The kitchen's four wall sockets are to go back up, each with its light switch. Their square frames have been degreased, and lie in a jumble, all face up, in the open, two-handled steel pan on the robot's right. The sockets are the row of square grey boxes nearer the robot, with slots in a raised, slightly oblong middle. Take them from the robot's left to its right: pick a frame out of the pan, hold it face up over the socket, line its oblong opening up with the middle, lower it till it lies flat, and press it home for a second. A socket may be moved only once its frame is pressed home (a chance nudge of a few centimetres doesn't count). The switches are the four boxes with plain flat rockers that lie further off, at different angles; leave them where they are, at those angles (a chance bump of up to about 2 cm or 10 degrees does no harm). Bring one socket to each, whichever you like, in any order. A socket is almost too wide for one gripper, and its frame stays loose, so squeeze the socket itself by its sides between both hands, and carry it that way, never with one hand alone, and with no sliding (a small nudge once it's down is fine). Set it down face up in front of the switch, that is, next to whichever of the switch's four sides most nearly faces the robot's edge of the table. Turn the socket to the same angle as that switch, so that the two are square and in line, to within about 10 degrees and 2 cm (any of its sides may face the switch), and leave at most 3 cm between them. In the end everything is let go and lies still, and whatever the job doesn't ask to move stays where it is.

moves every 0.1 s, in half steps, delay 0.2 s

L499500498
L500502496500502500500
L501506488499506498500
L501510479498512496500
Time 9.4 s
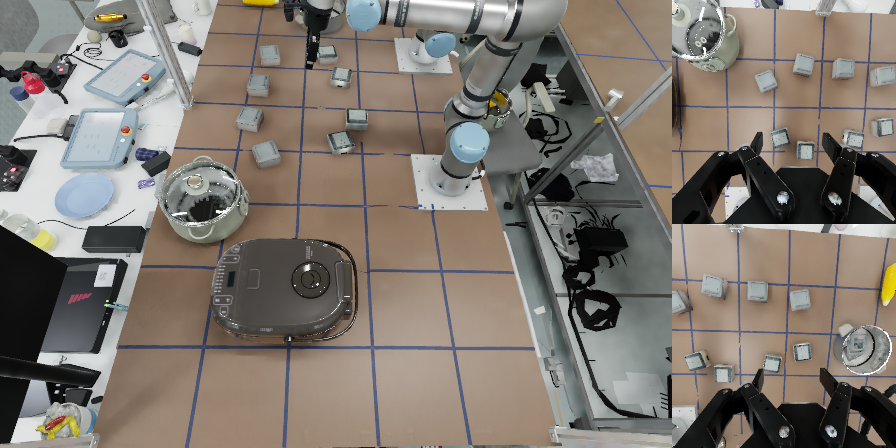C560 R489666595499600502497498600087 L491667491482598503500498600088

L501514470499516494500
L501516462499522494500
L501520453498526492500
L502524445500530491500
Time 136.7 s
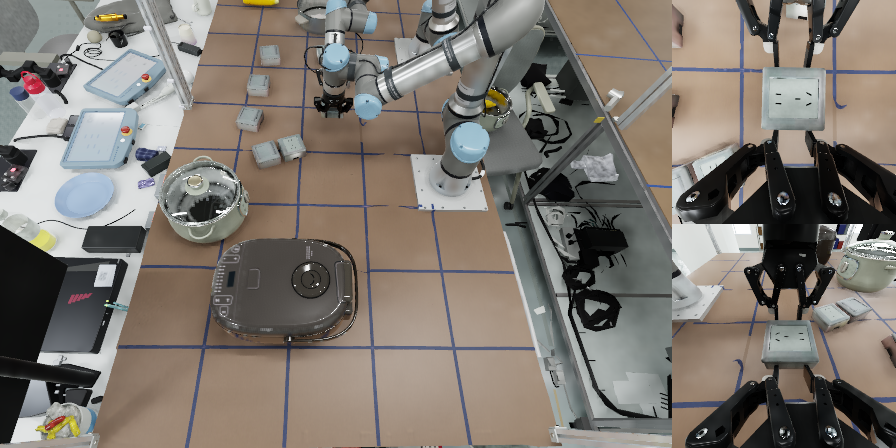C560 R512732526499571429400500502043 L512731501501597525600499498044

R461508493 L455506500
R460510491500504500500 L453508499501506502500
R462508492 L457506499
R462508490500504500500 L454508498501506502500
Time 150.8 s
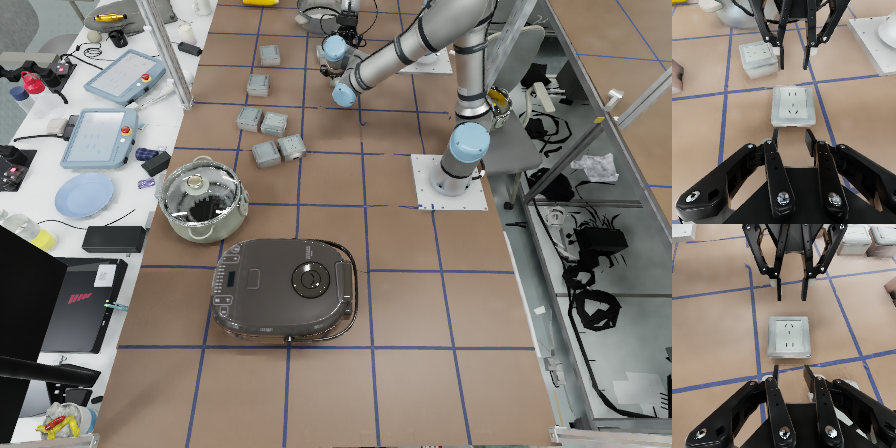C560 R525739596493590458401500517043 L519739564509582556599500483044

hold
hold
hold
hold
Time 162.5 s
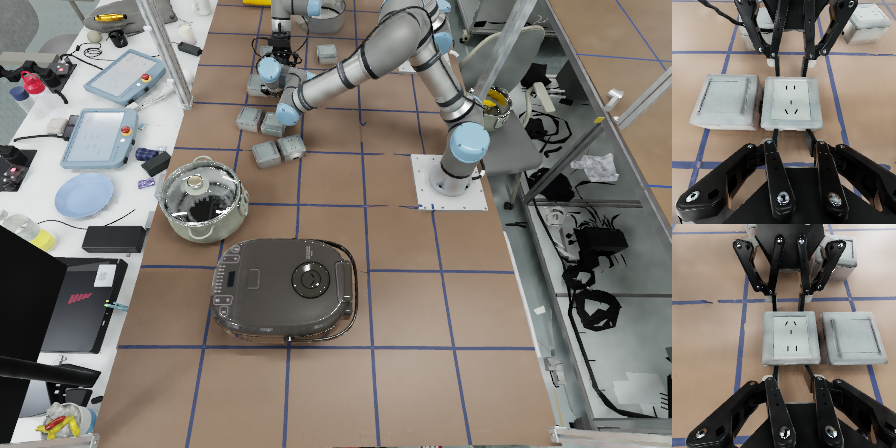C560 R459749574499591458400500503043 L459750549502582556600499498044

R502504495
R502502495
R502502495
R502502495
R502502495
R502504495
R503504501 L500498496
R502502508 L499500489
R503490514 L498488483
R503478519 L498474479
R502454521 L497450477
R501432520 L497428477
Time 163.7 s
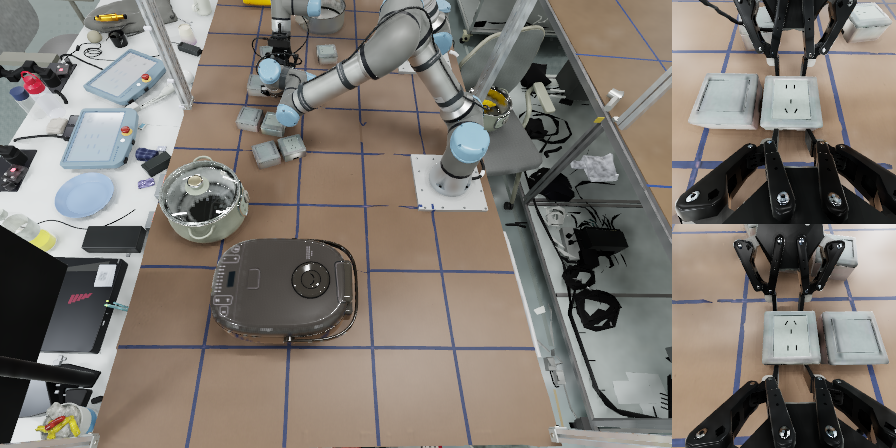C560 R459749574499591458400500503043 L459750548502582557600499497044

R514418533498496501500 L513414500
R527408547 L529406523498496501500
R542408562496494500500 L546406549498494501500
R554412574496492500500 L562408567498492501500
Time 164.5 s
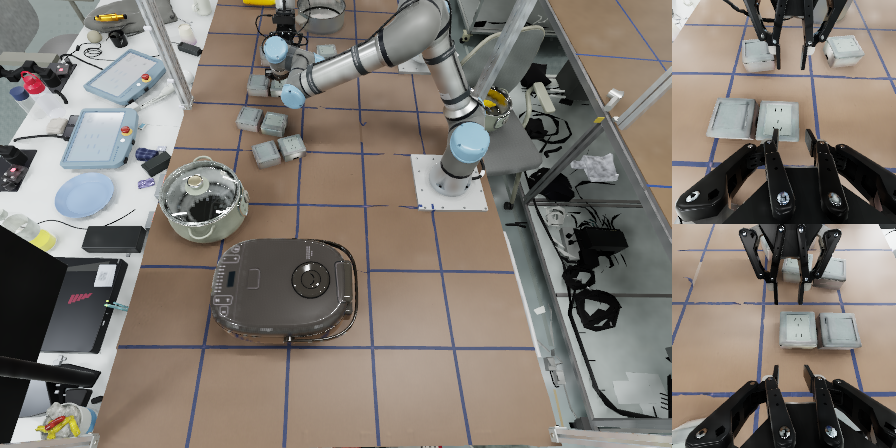C560 R465732585500590456400500500043 L466733554501583556600499500044

R570424588497492499500 L576418587496492500500
R573424589497492499500 L576420587496492500500
R555444567497494499500 L560438567498494501500
R538462546 L540458545
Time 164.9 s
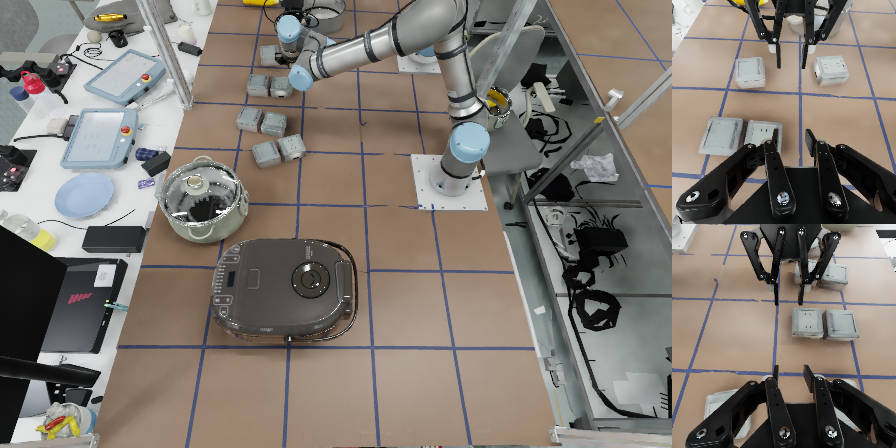C560 R473722596502589455400500497043 L475723564499584555600499504044

R522478527 L523474524
R512490514 L511484513
R505496506 L504490505
R504498503 L501494502
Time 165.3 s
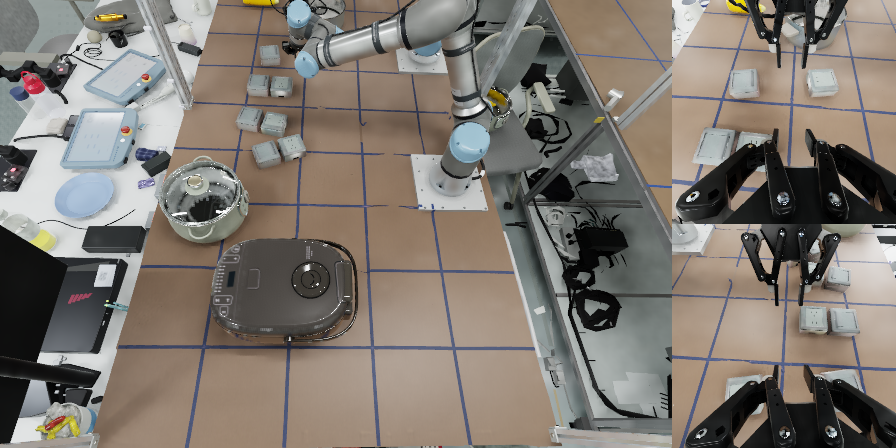C560 R478717602503589454400500494043 L481718571498584554600499506044

L500496500
hold
hold
hold
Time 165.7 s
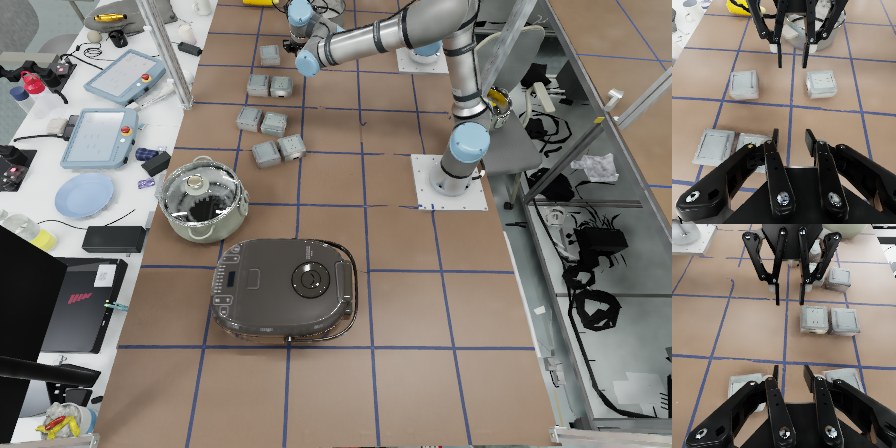C560 R479716603503589454400500494043 L481717571497584554600499506044

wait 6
R507512519
R530540561500496500500
R565576618497490499500
R605608663496486500500
R635626683493482499500
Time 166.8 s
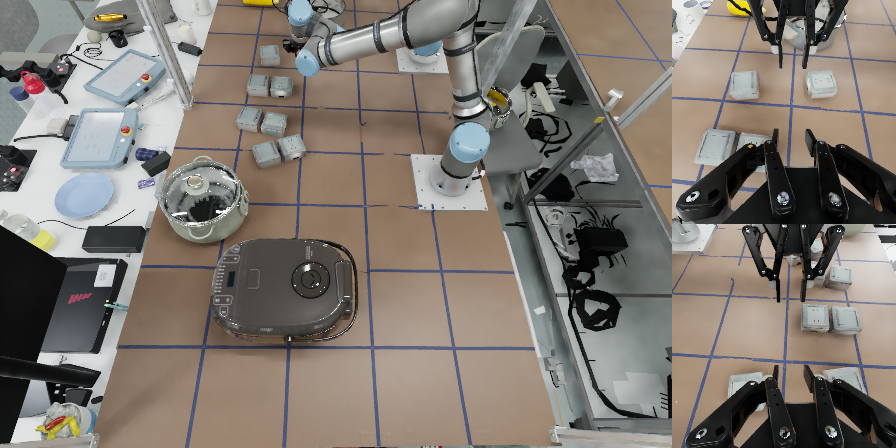C560 R480718605503589454400501494043 L481717571497584554600500506044

R615600644493486499500
R618592627491486500500
R597568593494490501500
R569546564494492501500
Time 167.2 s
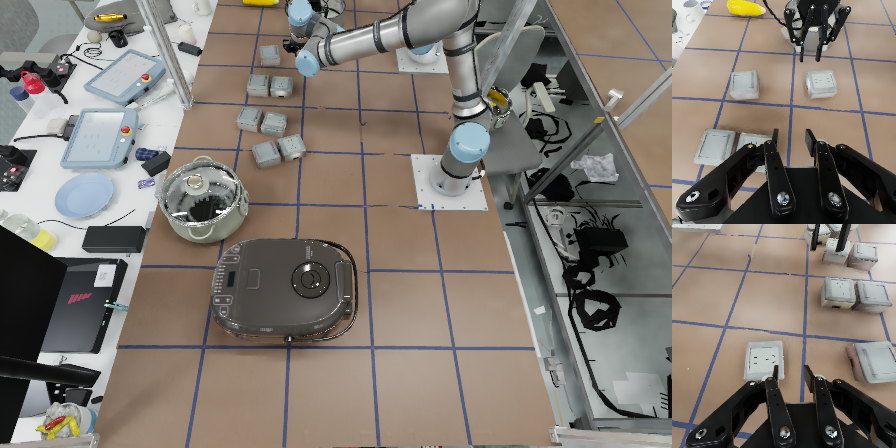C560 R493732625507588452401501488043 L481717571497584554600500506044

R546528540
R524514522
R512506512
R507502505
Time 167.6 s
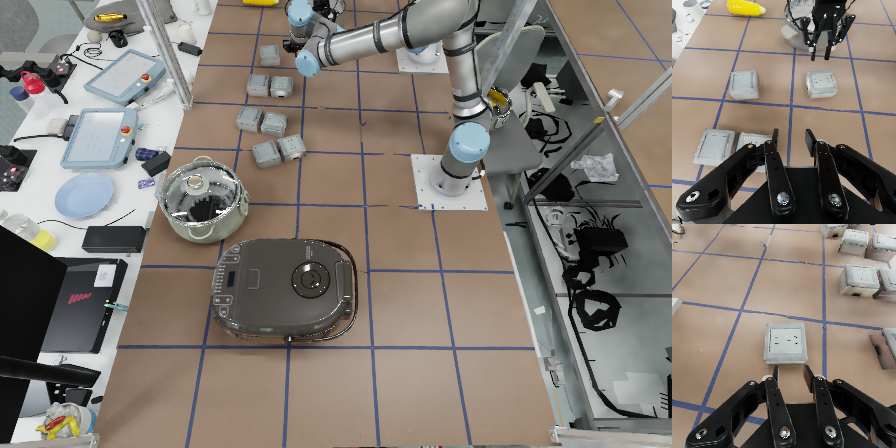C560 R502738633508586450401501484043 L481717571497584554600499506044

R504500503
hold
hold
hold
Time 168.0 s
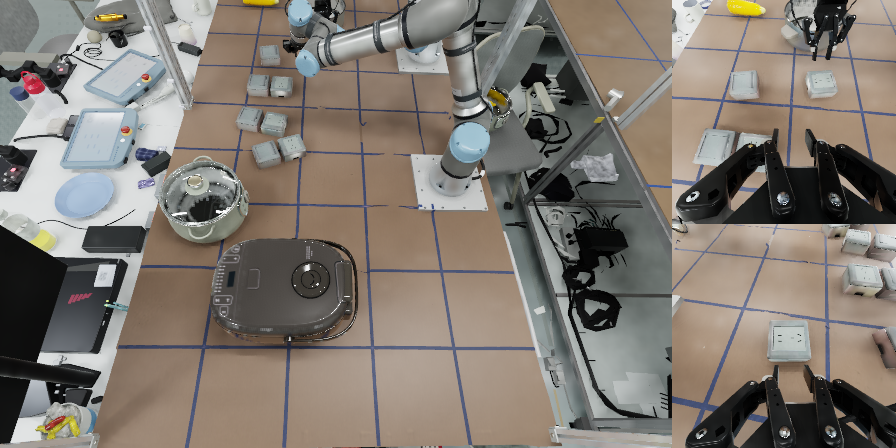C560 R504739635509586450401500484043 L481717571497584554600499506044

hold
L512512521497498499500
L548546570495494498500
L598590632491488500500
L648624683491484500500
L632610656493486499500
L648610657494484501500
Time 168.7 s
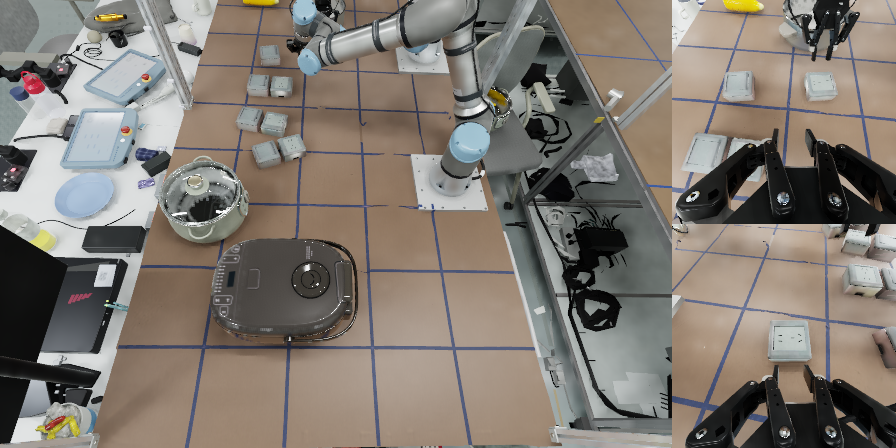C560 R504739635509586450401500484043 L486722578496585552600499508044

L628590624496488500500
L595566589498490501500
L563542556498494501500
L535524530
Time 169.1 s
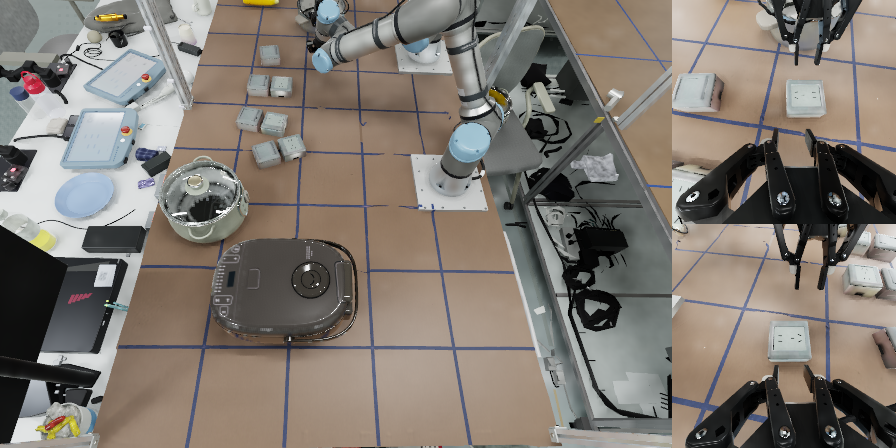C560 R504739634509586450401500484043 L503735597493587550599499514044

L518512514
L510506506
L505504502
L503502501
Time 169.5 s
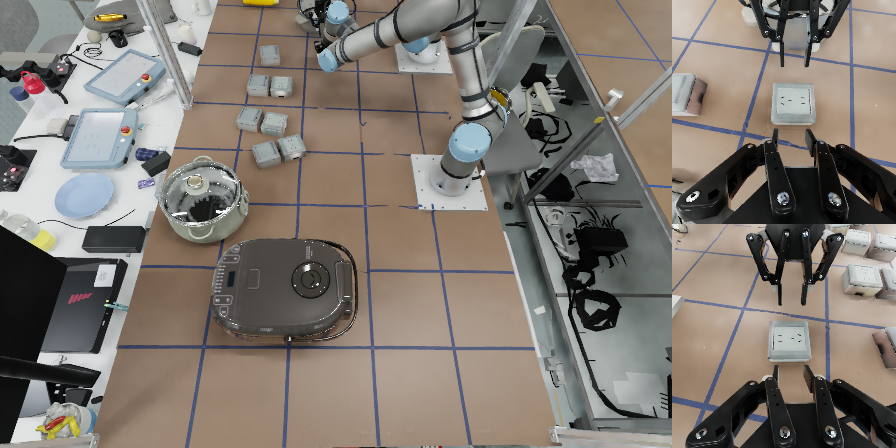C560 R504739634509586450401500484043 L508738602492587549599500516044

hold
hold
hold
hold
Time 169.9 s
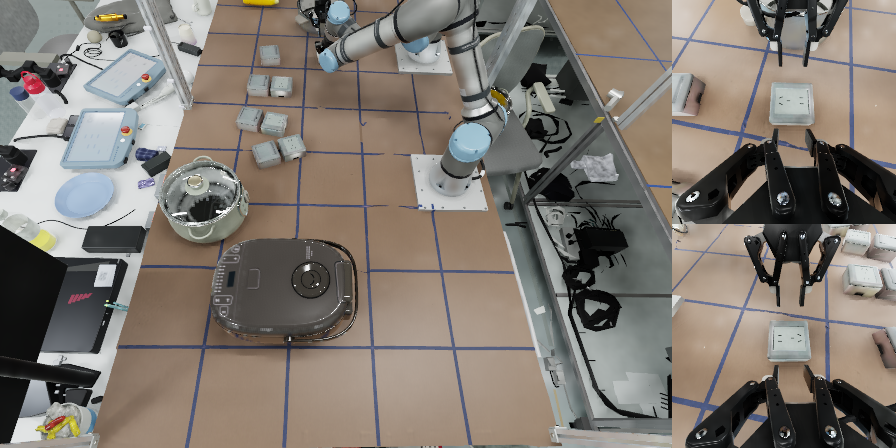C560 R504739635508586450401500484043 L509739603492587549599500516044

R501512497 L503510501
R501520497 L505520502
R500526496 L506526504
R502532495 L506530504
R503532492 L504530505
R503532492 L503530505
R503530492 L501528506
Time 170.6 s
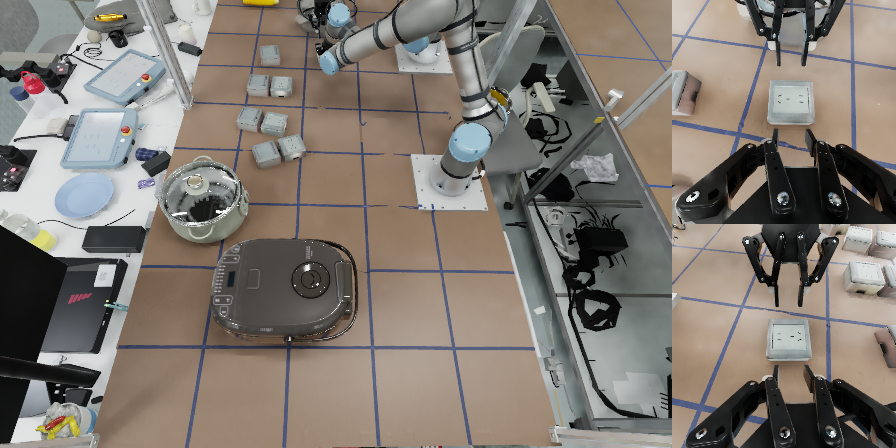C560 R503741634508586450401500483043 L510742603492587549599500516044

R504528494 L500526504
R502522495 L500520504
R502520495 L500518504
R502518495 L500516504
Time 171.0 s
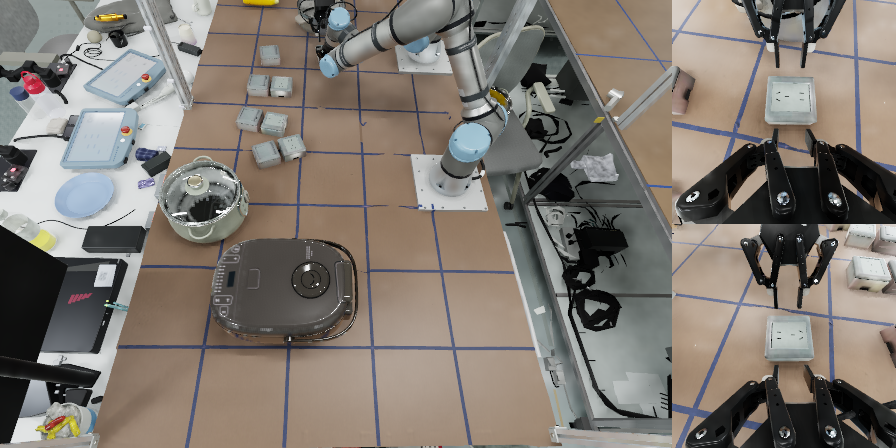C560 R503745634508586450401500483043 L510745603492587549599500516044

R502518495 L498514505
R504518494 L498514505
R504516494 L497512504
R505516496 L497510504
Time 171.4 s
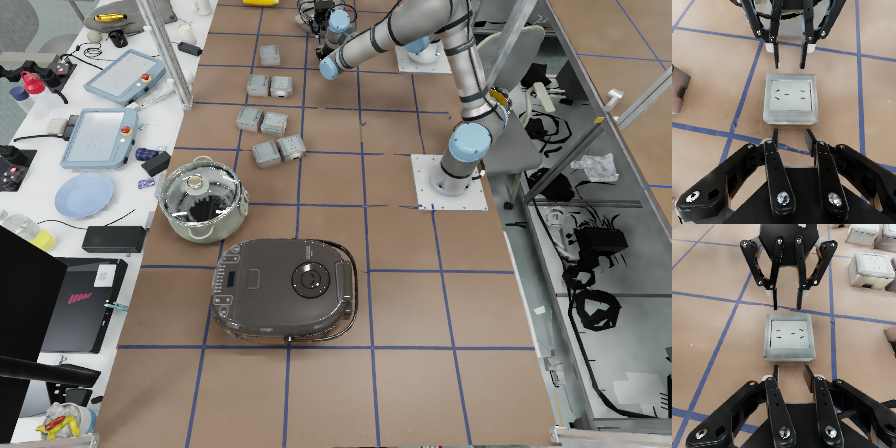C560 R503747634508586450401500483043 L510747604492587549599500516044

R503512496 L499508503
R503512496 L498506505
R502510495 L498506505
R504510494 L498506505
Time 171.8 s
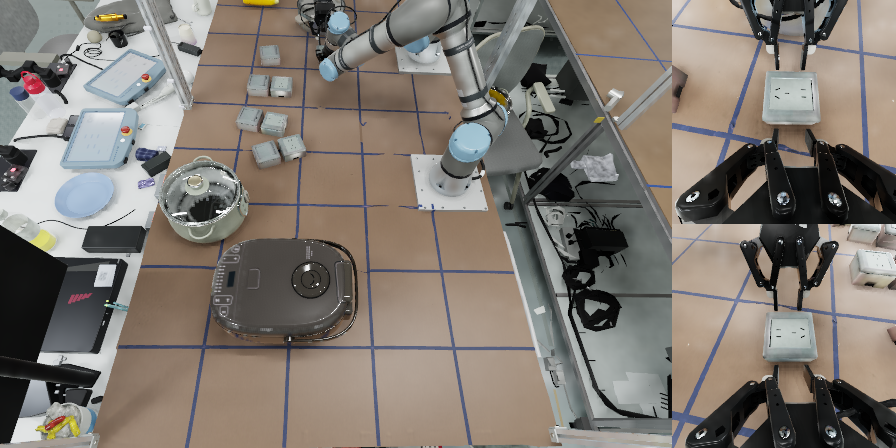C560 R504748633508586450401500483043 L510749604492587549599500516044

R503508492 L496506506
R503508492 L498504505
R503506492 L497502508
R503504492 L497500508
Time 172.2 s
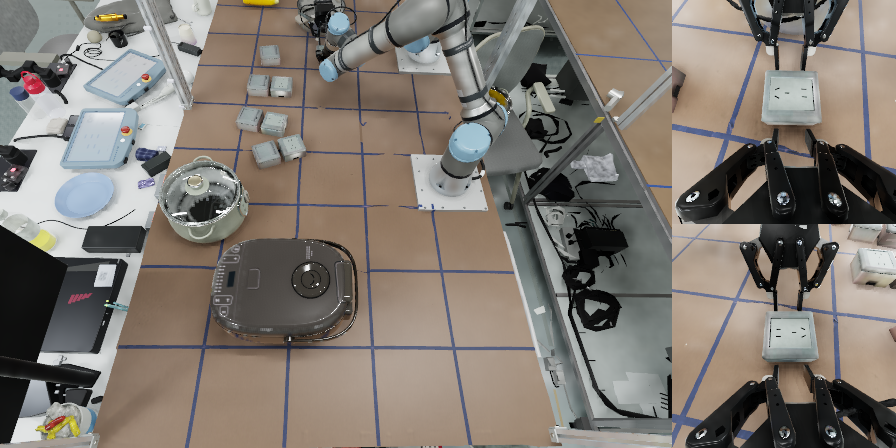C560 R504749633508586450401500483043 L510750604492587549599500516044

R504504489 L498500510
R504502489 L498500510
R504502489 L498500510
R503502492 L498498510
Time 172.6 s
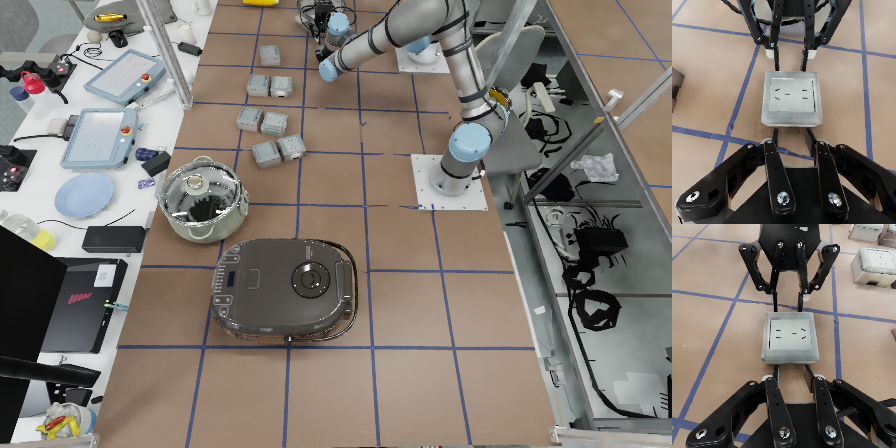C560 R504750632508586450401500484043 L510750605492587549599500516044

R503500492 L498498510
R502500495 L497498508
R500498496 L498498505
R501498497 L499498503
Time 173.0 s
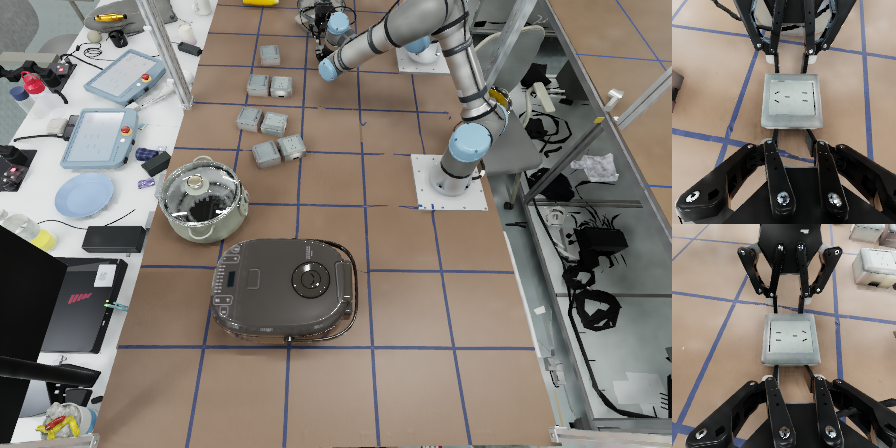C560 R504750631509586450401500484043 L509750606492587549599500516044

L500498504
L500498504
L500498504
L500498504
L500498504
R503496496 L500494504
R503492496 L500490504
R503482496 L500478504
R500472496 L497468504
R480462496 L479456503
R462456494 L460446504
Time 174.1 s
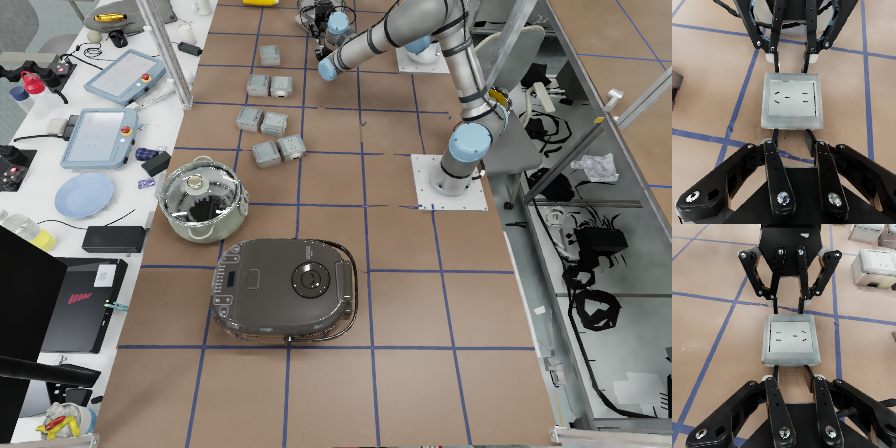C560 R504749631508586450401500484043 L509750606492587548599500516044

R444452494 L441442502
R432450493 L429440501
R428450493 L425440501
R425450492 L422440500
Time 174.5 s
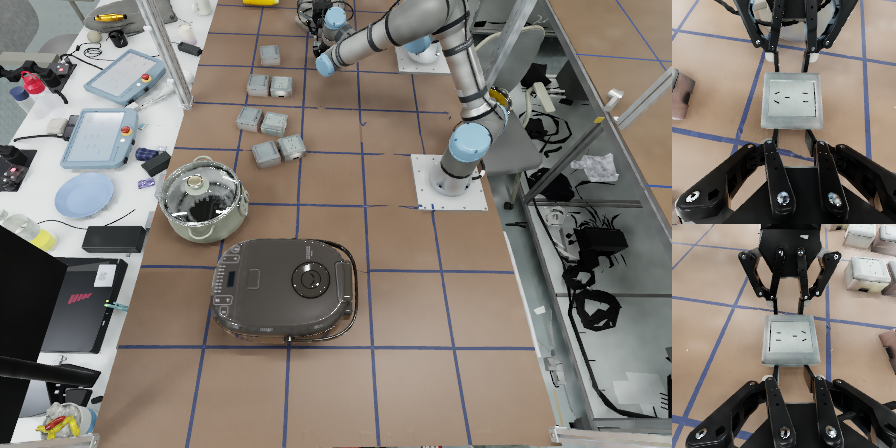C560 R500744631508586450401500484043 L506746606492587548599500516044

R444462494 L440452501
R462474494 L459464502
R478484495 L475478503
R489492496 L487486504
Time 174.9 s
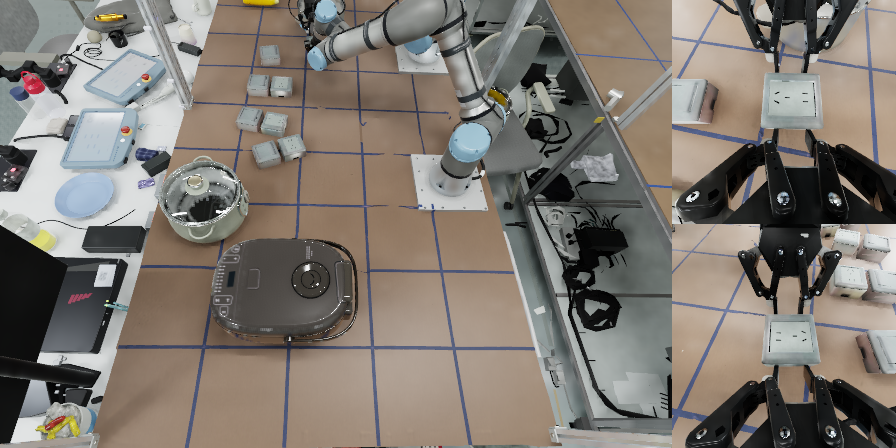C560 R492739630508586450401500484043 L497740606492587548599500516044

R496496495 L493490504
R498498496 L495492504
R500500496 L497494504
R500500496 L497494504
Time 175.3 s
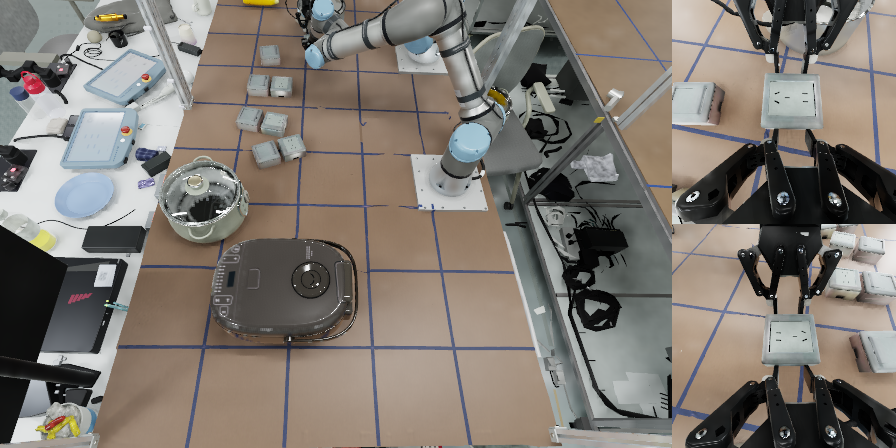C560 R490737630508587451401500484043 L495738606492587548599500516044

R500500496 L497494504
R489504496 L487498504
R478506495 L475500503
R468508494 L464504504
R470508493 L466502503
R465510493 L462504503
R463510494 L459504502
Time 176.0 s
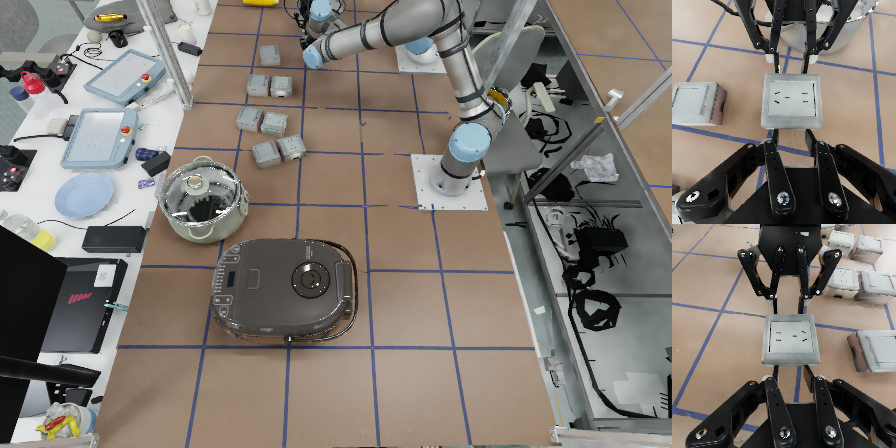C560 R487738630508587451401500484043 L493739606492587548599500516044

R459512493 L457506503
R465510493 L462504503
R463510494 L462504503
R462510494 L459504502
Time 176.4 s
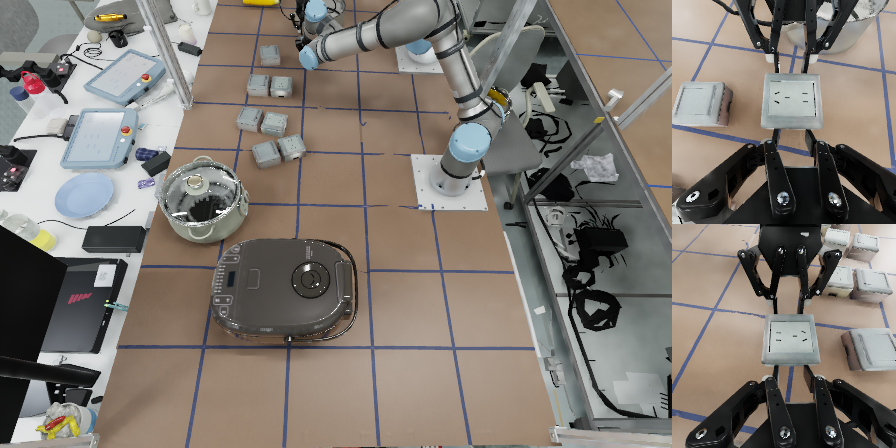C560 R483739630508587451401500484043 L488740606492587548599500516044

R459512493 L456506502
R466510494 L463504502
R463510494 L462504503
R463512494 L461504502
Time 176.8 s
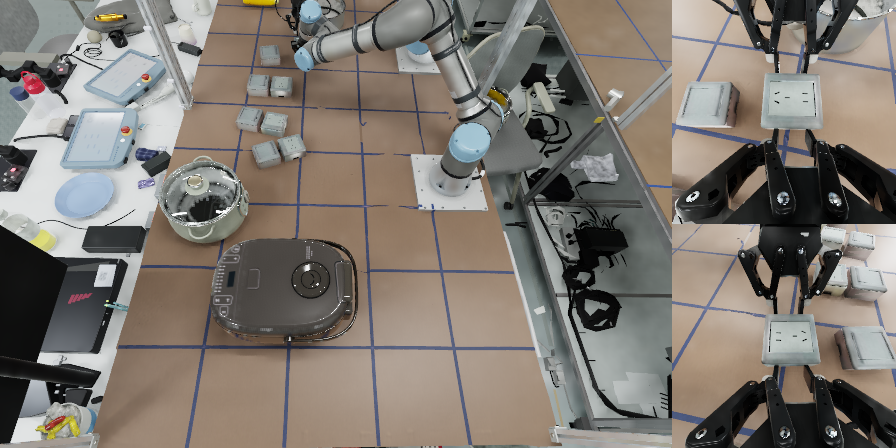C560 R478740630508587451401500484043 L484741605492587548599500516044

R462512494 L459506502
R466510494 L462504503
R466512494 L463506502
R471512494 L466508503
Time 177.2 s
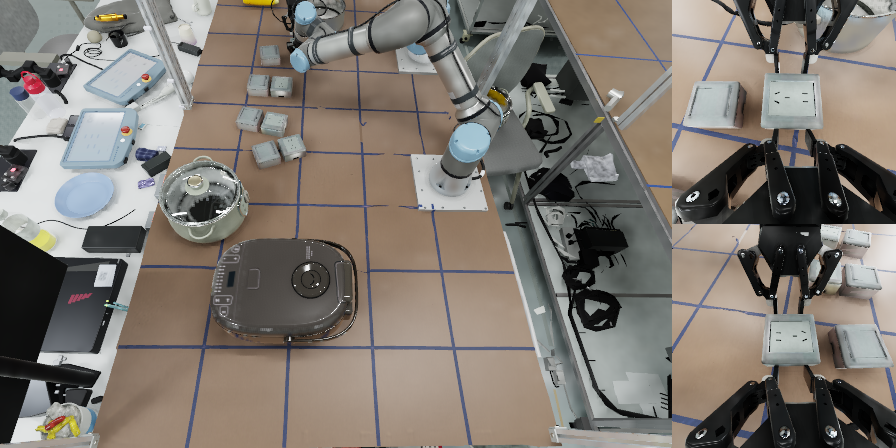C560 R474742630508587450401500484043 L479742605492587548599500516044

R472514494 L468508502
R475514494 L472508503
R475514494 L474508502
R479512495 L477506503
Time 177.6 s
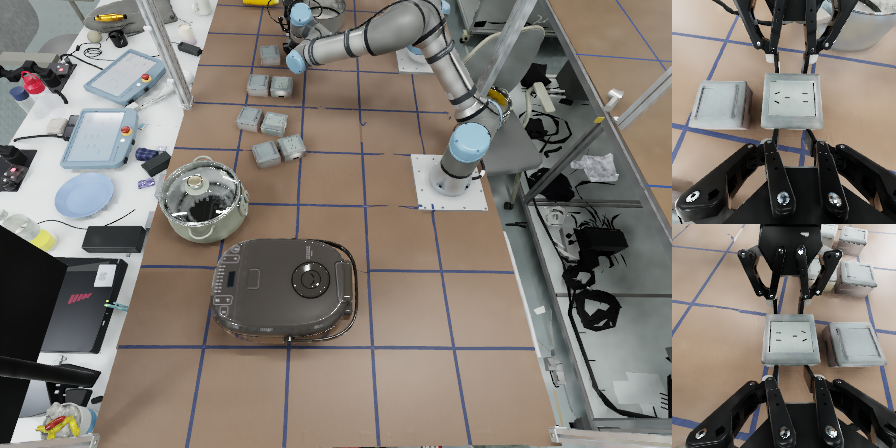C560 R470743630508587450401500484043 L475744605492587548599500516044

R484512495 L481506503
R487512495 L484506503
R489514496 L487508504
R491514495 L488508504
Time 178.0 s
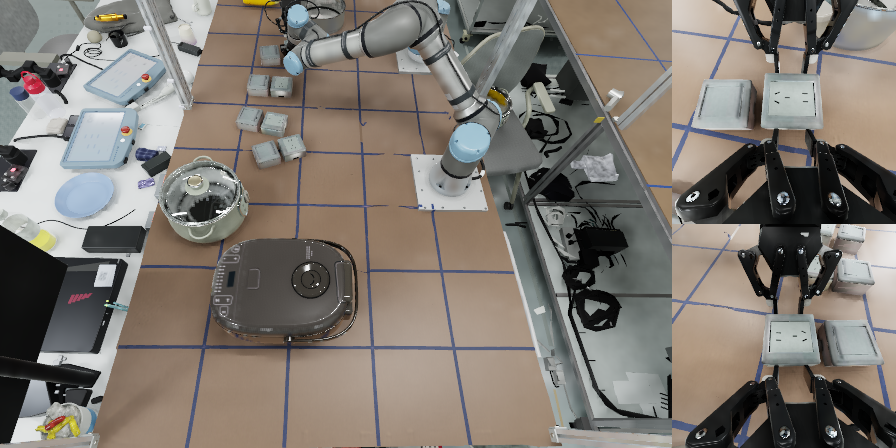C560 R467745629508586450401500484043 L472745605492587548599500516044

R493514495 L490508503
R493512495 L491506504
R494512496 L491506504
R496510495 L493504504
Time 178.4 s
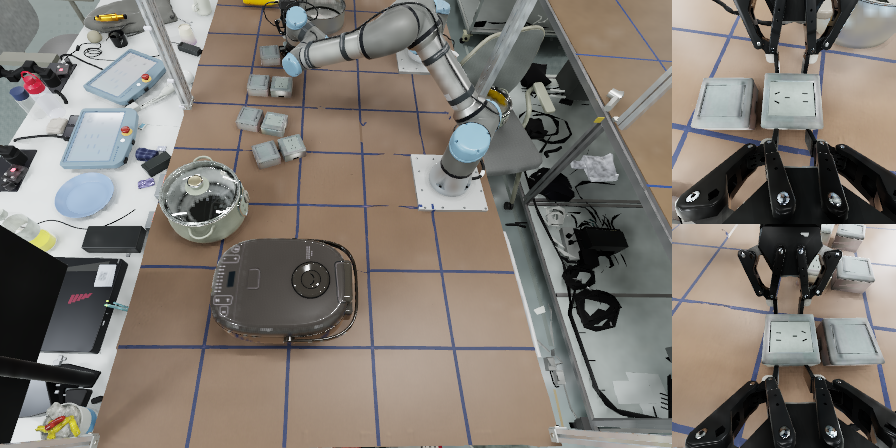C560 R466746629508586450401500484043 L471747605492587548599500516044

R496510495 L493504504
R496508495 L493502504
R496508495 L493502504
R496508495 L493502504
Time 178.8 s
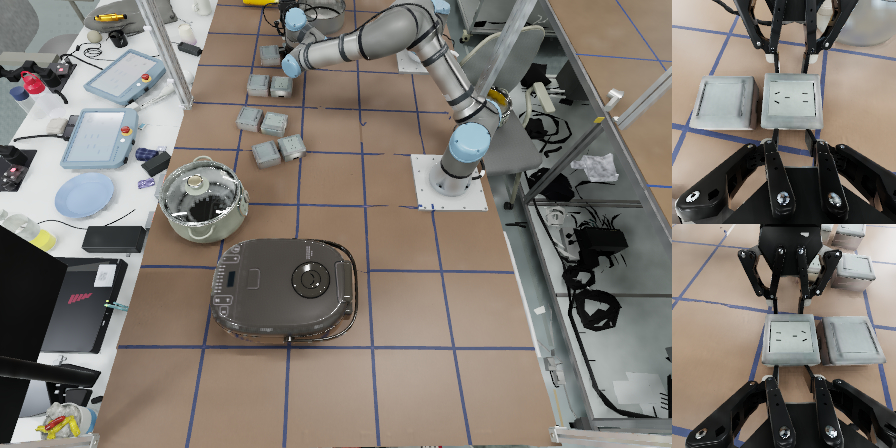C560 R465747629508586450401500484043 L471748605492587548599500516044

R496508495 L494502505
R497506495 L495500504
R498506496 L495500504
R500506496 L497500504
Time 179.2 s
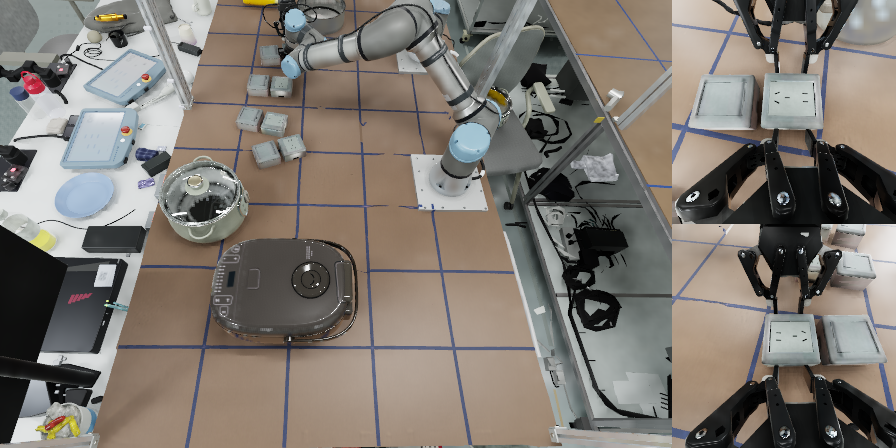C560 R465748629508586450401500484043 L470749605492587548599500516044

R500508496 L497502504
R500508496 L497502504
R500510496 L497502504
R500508496 L498502505
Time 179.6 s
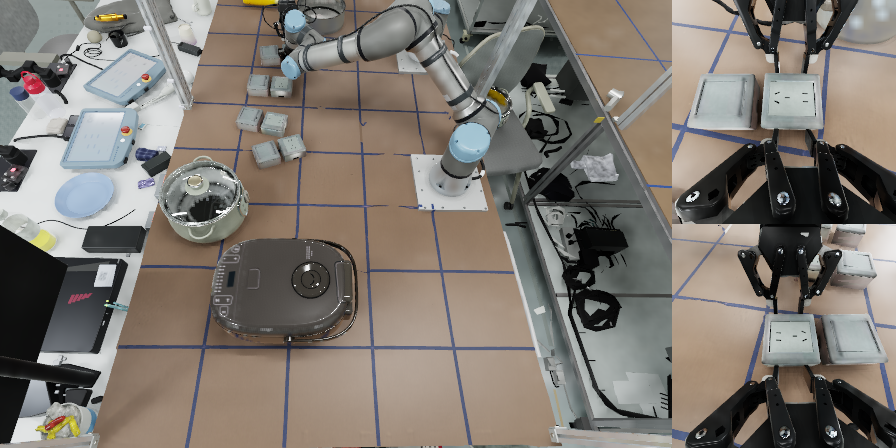C560 R464749629508586450401500484043 L470750605492587548599500516044

R502506495 L498500505
R503504496 L500498504
R503502496 L500498504
R503502496 L500498504
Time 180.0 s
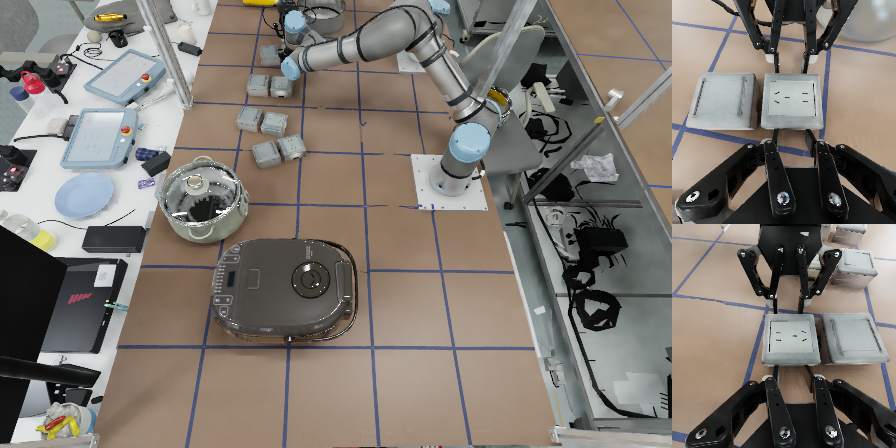C560 R464750629508586450401500484043 L470750605492587548599500516044

R503502496 L500496504
R502502495 L500496504
R502502495 L500496504
R503502496 L500498504
R501502502 L501498497
R500502509 L502496490
R499490516 L503484483
R497476521 L503472479
R496452524 L500446478
R498432523 L501426479
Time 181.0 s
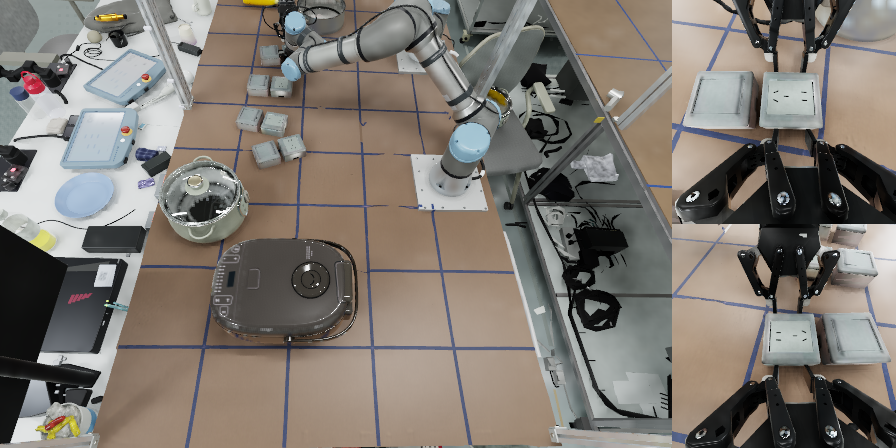C560 R464750630509586450401500484043 L470751604492587549599500516044

R507410523 L514406480
R519396524 L525392479
R530388530 L539384474
R540384532 L548380472
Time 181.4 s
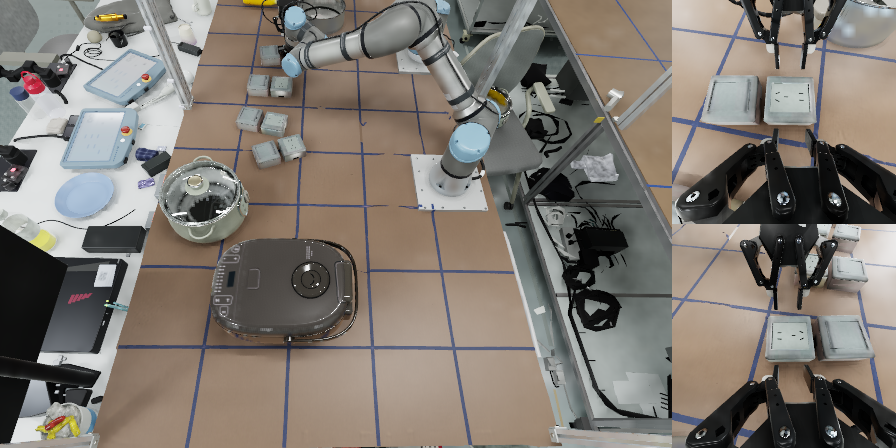C560 R464743632509586450401500484043 L471743602492587549599500516044

R548382534 L556380468
R551382535 L561382466
R541410529 L549408473
R528438520 L536436482
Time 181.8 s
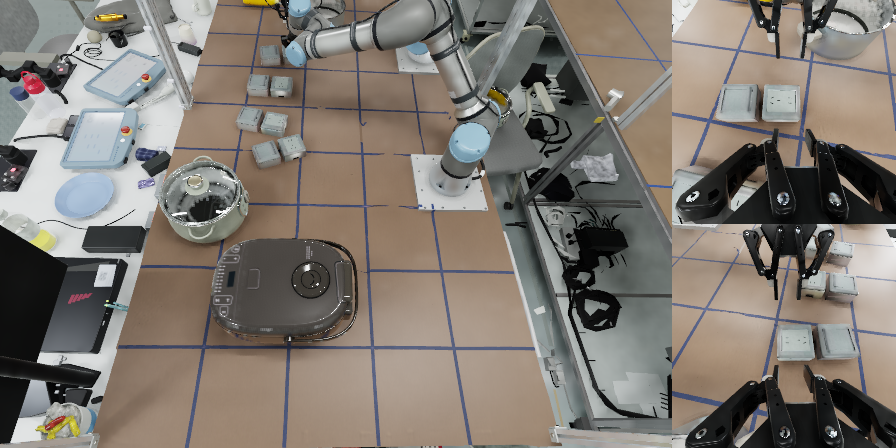C560 R469730635509586450401500484043 L476730598492587549599500516044

R518464514 L522462489
R509480509 L511480495
R504490505 L505488497
R502494504 L502492499
